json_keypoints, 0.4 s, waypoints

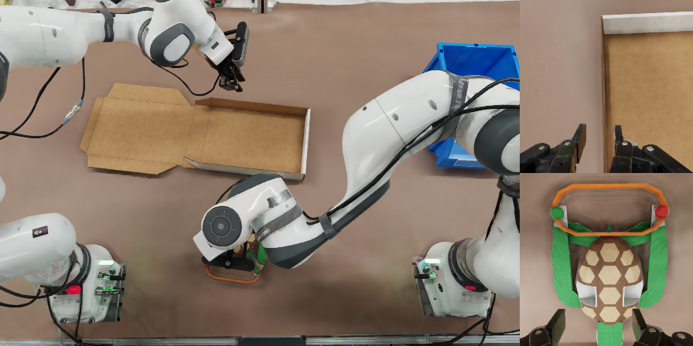R 98 73 127, 21 -4 -98, 14 99 -1, 71. L 534 84 155, -6 -37 -93, -99 14 1, 31. Camera -96 21 1036, 36 0 -93, -1 -100 0
{"right": {"points": [73.3, 78.3, 244.2, 91.9, 28.6, 127.5, 104.5, 118.2, 126.4]}, "left": {"points": [541.1, 128.3, 265.9, 508.6, 87.7, 154.8, 559.4, 80.6, 154.4]}}

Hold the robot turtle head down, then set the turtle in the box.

{"right": {"points": [70.1, 88.0, 241.9, 93.4, 38.7, 125.9, 107.1, 127.5, 125.8]}, "left": {"points": [540.9, 128.4, 266.3, 508.4, 87.4, 155.3, 559.7, 80.3, 154.9]}}
